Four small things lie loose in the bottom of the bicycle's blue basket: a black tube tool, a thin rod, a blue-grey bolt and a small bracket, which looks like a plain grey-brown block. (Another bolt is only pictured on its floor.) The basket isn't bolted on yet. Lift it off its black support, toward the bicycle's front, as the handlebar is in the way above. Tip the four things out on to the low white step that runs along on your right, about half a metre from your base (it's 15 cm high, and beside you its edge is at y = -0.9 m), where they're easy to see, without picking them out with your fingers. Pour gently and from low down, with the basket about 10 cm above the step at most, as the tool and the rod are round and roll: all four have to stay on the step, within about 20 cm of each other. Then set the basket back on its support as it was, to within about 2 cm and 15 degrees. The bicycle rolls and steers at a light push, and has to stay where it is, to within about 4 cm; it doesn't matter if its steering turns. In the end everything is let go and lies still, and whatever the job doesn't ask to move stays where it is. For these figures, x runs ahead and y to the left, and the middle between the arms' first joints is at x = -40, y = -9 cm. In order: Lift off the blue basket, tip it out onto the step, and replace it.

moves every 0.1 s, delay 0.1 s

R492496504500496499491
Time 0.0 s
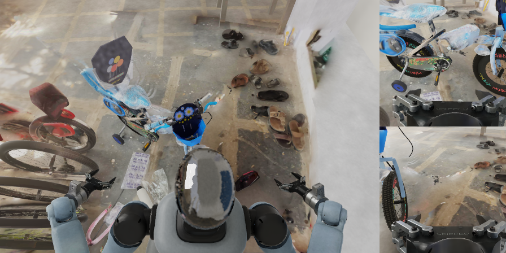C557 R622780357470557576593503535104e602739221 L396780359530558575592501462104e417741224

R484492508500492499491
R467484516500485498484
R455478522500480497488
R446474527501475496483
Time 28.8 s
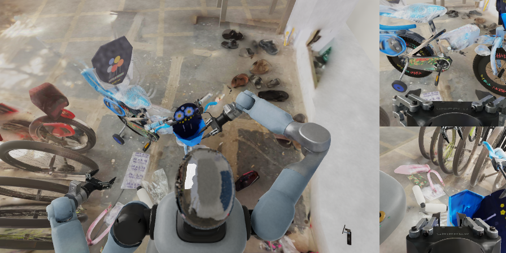C557 R517755401430567474452483586031e618683348 L396780359530558575592501462104e417741224

R522474510
R515481508
R510487506
R505493503
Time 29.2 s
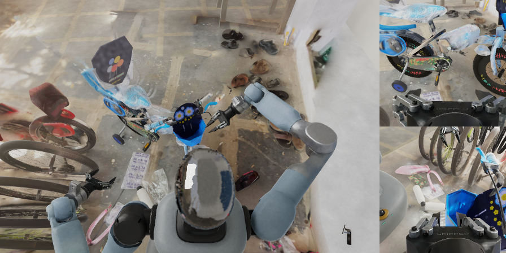C557 R524746404430567475453483587031e620680346 L396780359530558575592501462104e417741224

R502497502
R501498501
hold
hold
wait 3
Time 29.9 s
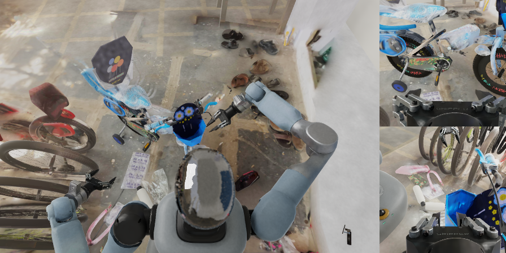C557 R525745405430567475453483587031e621679346 L396780359530558575592501462104e417741224

hold
hold
hold
hold
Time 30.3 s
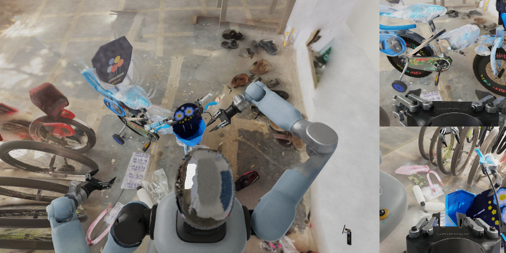C557 R525745405430567475453482587031e621679346 L396780359530558575592501462104e417741224

hold
hold
hold
hold
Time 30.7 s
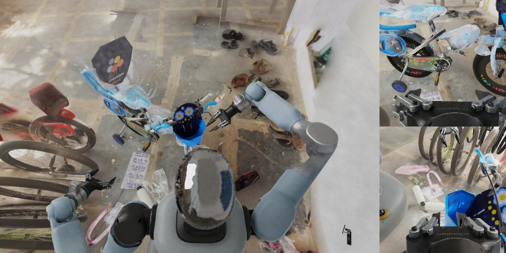C557 R525745405430567475453482587031e621679346 L396780359530558575592501462104e417741224

hold
hold
hold
hold
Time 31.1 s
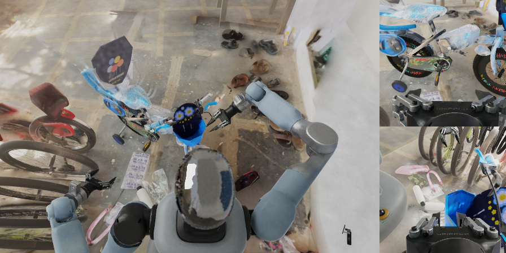C557 R525745405430567475453482587031e621679346 L396780359530558575592501462104e417741224

done
